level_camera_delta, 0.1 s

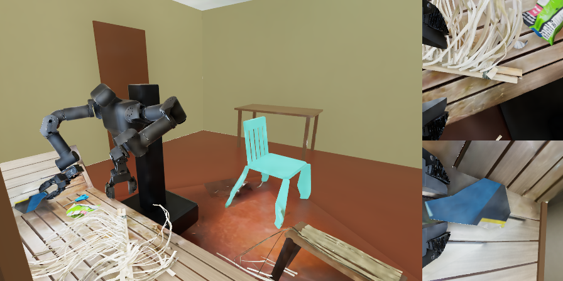R -1066 730 1252, -79 54 -30, -61 -76 23, 41. L -450 586 992, -14 97 21, 84 0 55, 69. Camera 790, 0 28 96, 100 0 0

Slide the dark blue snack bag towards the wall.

R500500500500500500498 L500500500500500500501
